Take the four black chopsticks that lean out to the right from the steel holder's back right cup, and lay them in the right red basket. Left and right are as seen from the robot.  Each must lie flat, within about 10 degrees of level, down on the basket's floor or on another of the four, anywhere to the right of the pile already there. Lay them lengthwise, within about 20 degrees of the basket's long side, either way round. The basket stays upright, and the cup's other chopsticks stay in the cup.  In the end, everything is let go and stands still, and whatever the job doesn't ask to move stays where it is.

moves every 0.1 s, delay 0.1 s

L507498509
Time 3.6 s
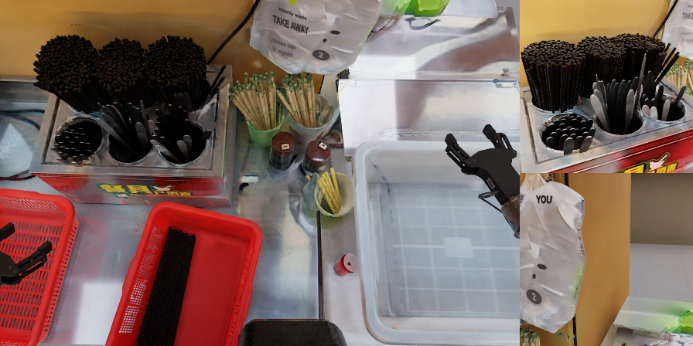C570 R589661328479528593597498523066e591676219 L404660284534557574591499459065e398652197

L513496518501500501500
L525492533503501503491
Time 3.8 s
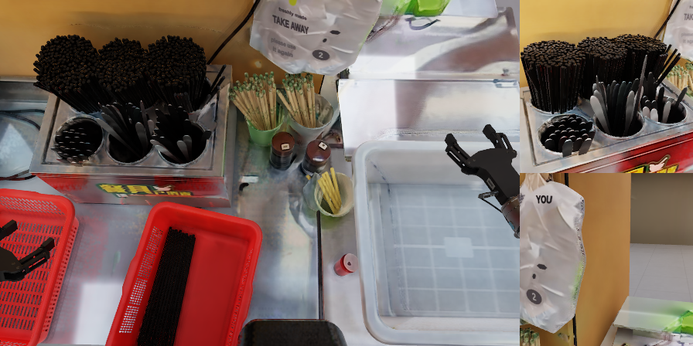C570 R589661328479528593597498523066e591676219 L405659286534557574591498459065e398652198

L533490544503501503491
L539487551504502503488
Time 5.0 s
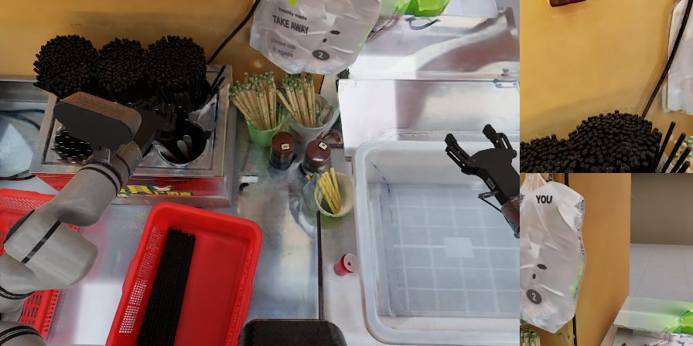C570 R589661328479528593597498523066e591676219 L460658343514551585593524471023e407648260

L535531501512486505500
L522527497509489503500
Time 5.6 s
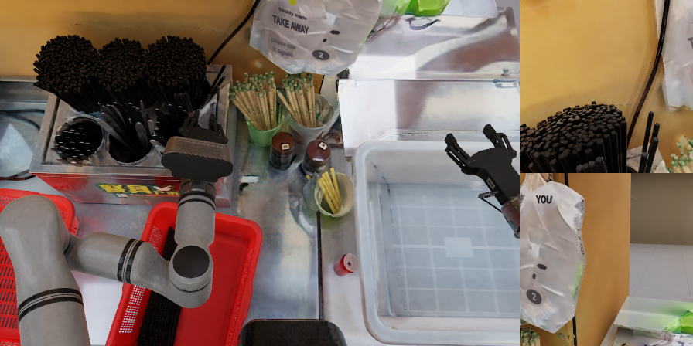C570 R589661328479528593597498523066e591676219 L470670344496538592594533491023e422635277

L500500500
hold
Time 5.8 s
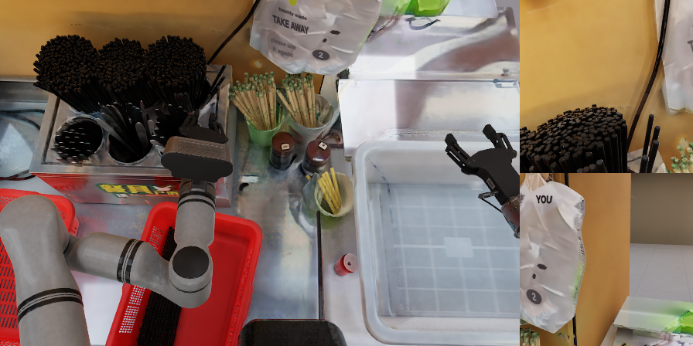C570 R589661328479528593597498523066e591676219 L470669344496538592594533491023e422635277

hold
L501502508
L503504516499500500500
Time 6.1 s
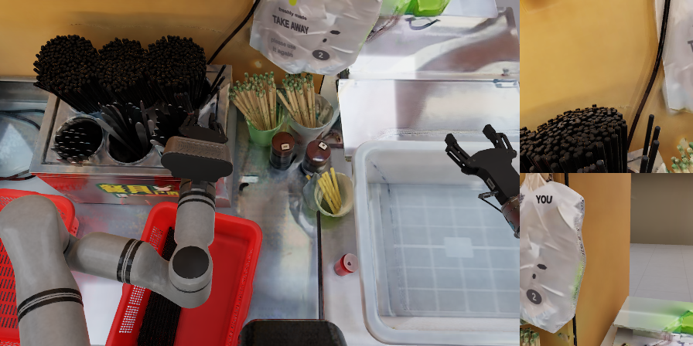C570 R589661328479528593597498523066e591676219 L470670344496538592594533490023e422635277

L503505521e500483504
L503505523500501501500e500480505
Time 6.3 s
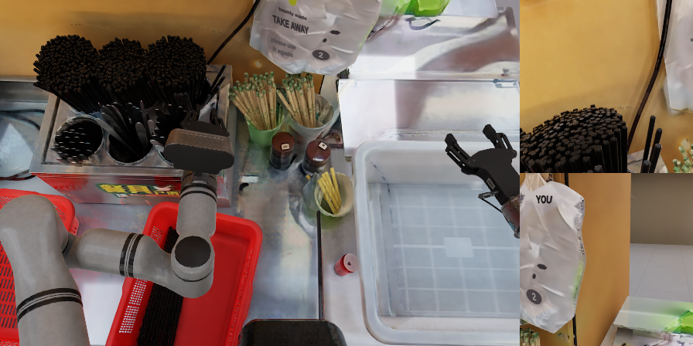C570 R589661328479528593597498523066e591676219 L471672349496539592594532490023e422633278

L501503520
L500504515
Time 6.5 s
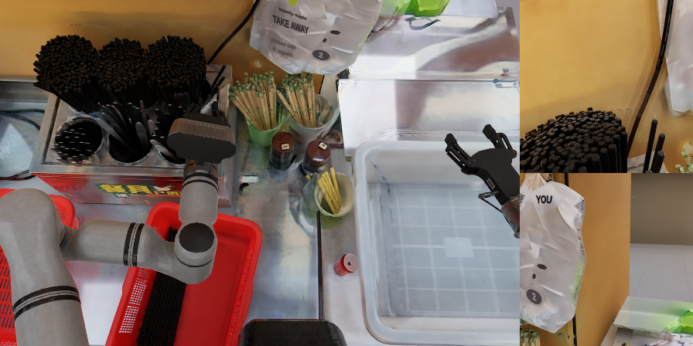C570 R589661328479528593597498523066e591676219 L471672353496539592594533490023e422630278

L500503508500500500478
L500501503500500500478e503484504
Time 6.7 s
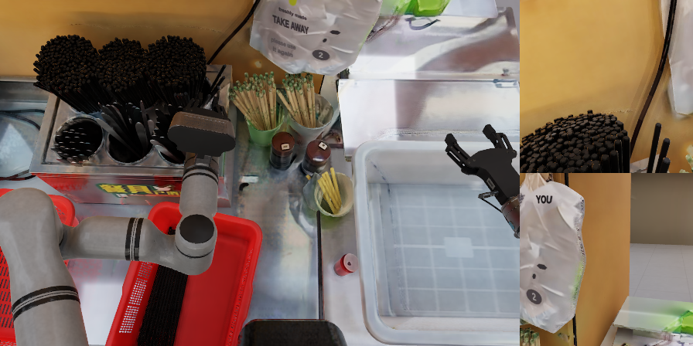C570 R589661328479528593597498523066e591676219 L471673355496539592594533490011e422629279

L500501500500500500489e504481504
L500500500
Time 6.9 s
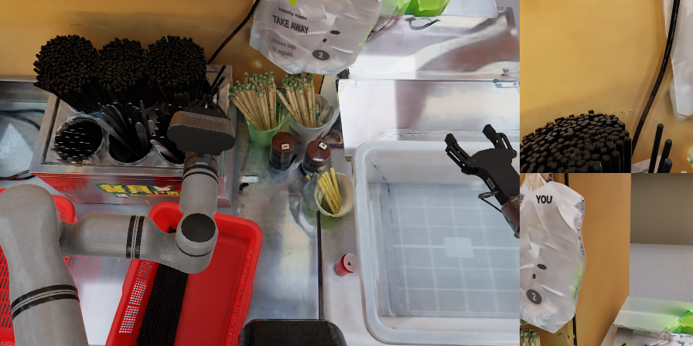C570 R589661328479528593597498523066e591676219 L471673356496538592594533490005e423627279

L503489497
L506479495
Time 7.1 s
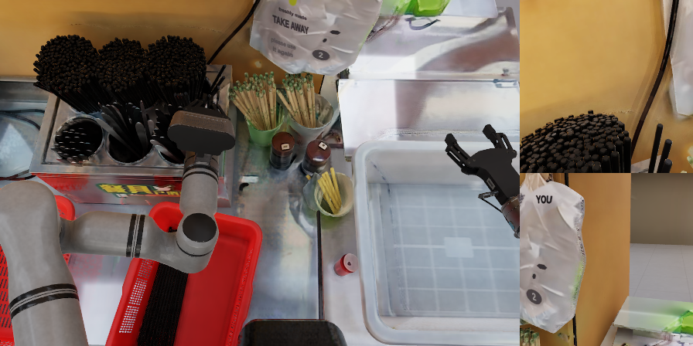C570 R589661328479528593597498523066e591676219 L471672355496539592594533490005e424624280

L510459493499501498496e504466503
L510445491497500497496e503458500
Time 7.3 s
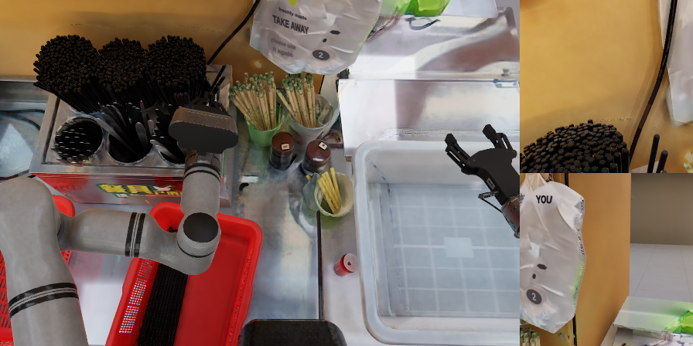C570 R589661328479528593597498523066e591676219 L473666353497541591594532489005e424619280

L509431494497500496496
L505431496496500495496
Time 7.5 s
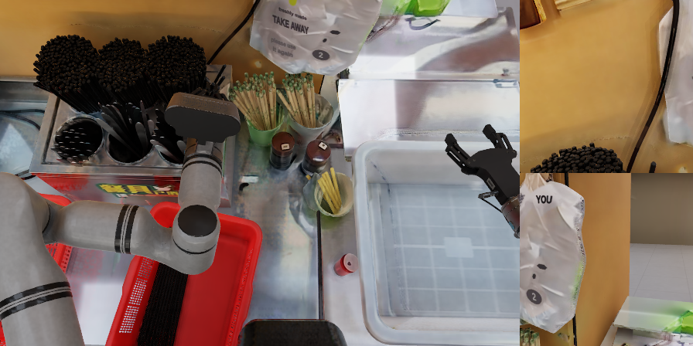C570 R589661328479528593597498523066e591676219 L476652352498543590595529488005e424610280

L502428498495499494496
L503428497493499493496
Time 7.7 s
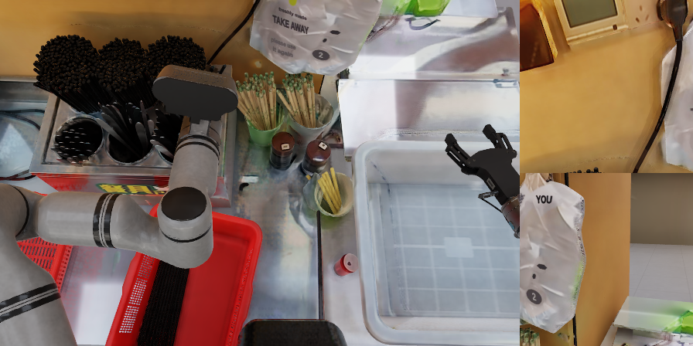C570 R589661328479528593597498523066e591676219 L476638351500547588596525487005e423601277

L509443496487497492496e514471494
L513458496481495491496e532476499
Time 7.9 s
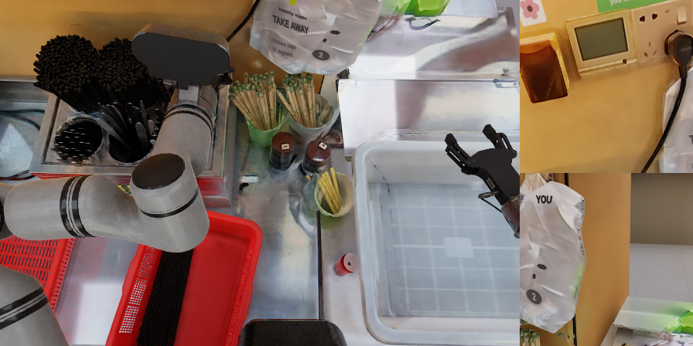C570 R589661328479528593597498523066e591676219 L477627351501552586597520487005e425595276

L514482487477497493496
L513493481477499495496
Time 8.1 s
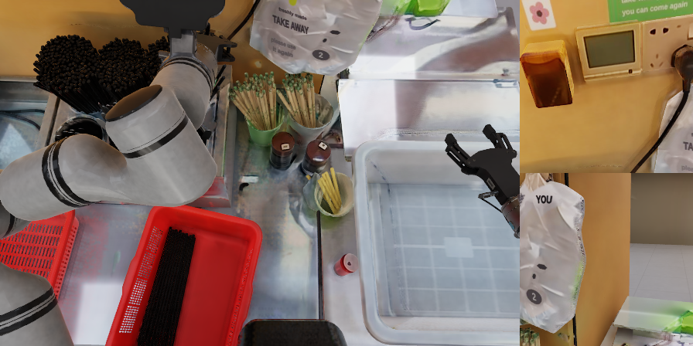C570 R589661328479528593597498523066e591676219 L479620350502567574599510489005e432589276

L505517468477502498496
L501534456477504499496
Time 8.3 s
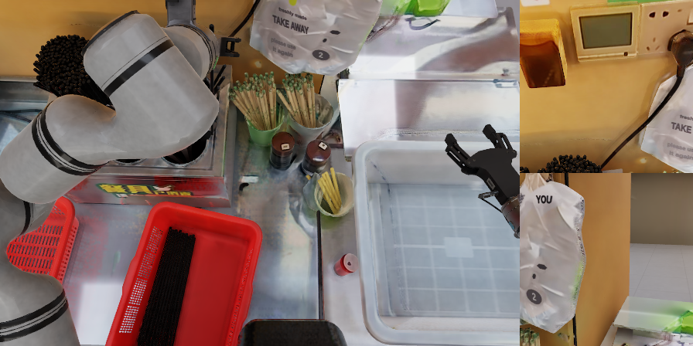C570 R589661328479528593597498523066e591676219 L481622344504578562599506486005e436587275

L494548453480503501496
L493553455484502502496
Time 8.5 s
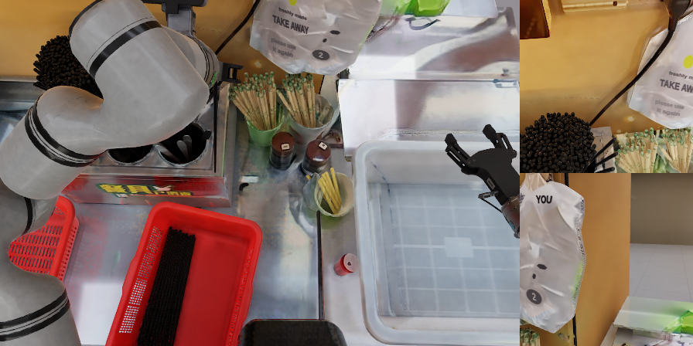C570 R589661328479528593597498523066e591676219 L480631334506587550599503484005e435589276

L493557456486502503496
L494557457487502502496
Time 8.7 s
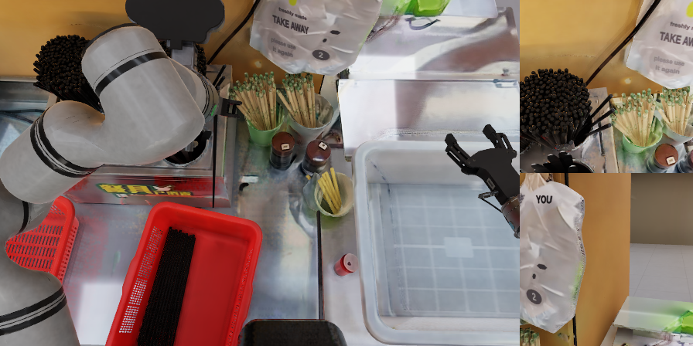C570 R589661328479528593597498523066e591676219 L479643325505591541598503482005e431594277

L495557457488502502496
L495557458489502502496
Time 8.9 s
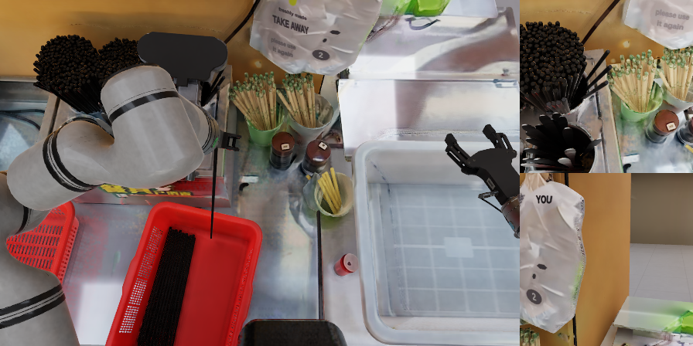C570 R589661328479528593597498523066e591676219 L479655316504594533598502481005e429599279

L496556457489502502496
L494557457488502502496
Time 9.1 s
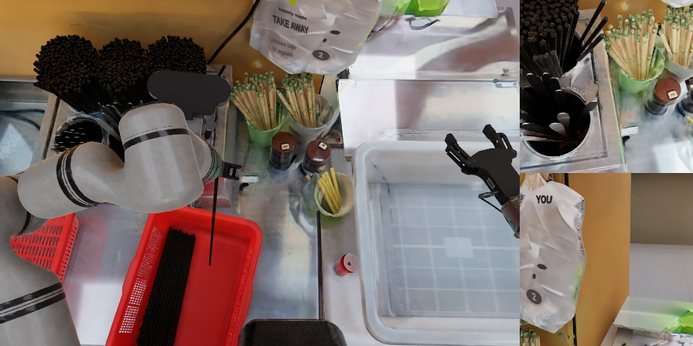C570 R589661328479528593597498523066e591676219 L478663309504596528598502480005e427603279

L495554459489502502496
L496550461489501502496
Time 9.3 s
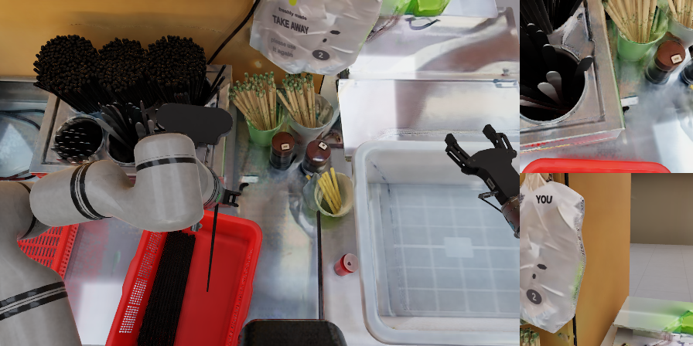C570 R589661328479528593597498523066e591676219 L478675300503598520598501478005e425609280

L498537471492501501496
L499526480495501500496
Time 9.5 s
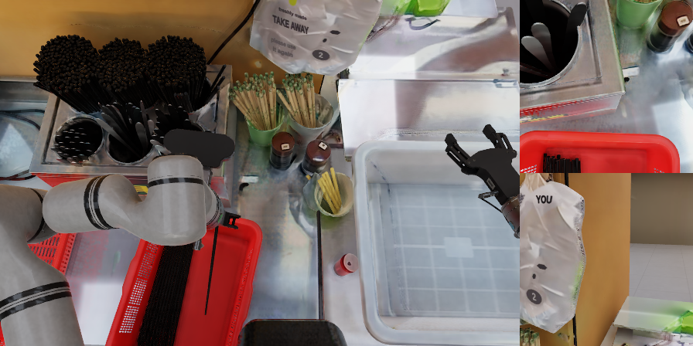C570 R589661328479528593597498523066e591676219 L477684293502599513597501478005e424615280

L500512491
L500504497
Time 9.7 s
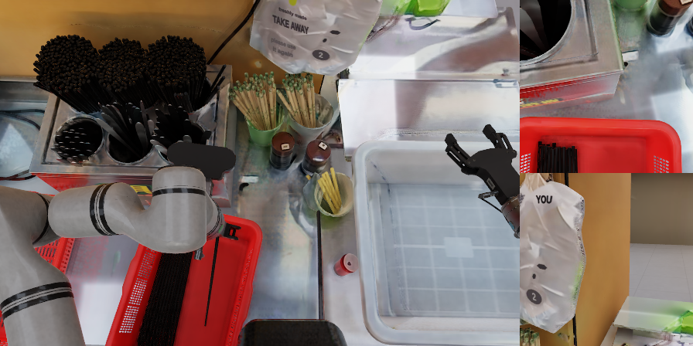C570 R589661328479528593597498523066e591676219 L477689290502599510597500477005e424618280

hold
hold
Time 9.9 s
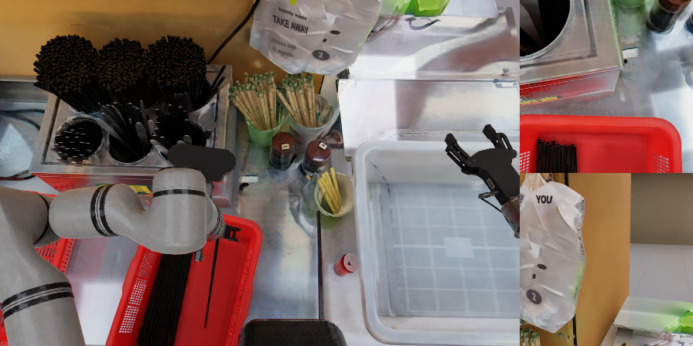C570 R589661328479528593597498523066e591676219 L477689290502599510597500477005e424618280

L499507495
L497514489
L493525480498500501496
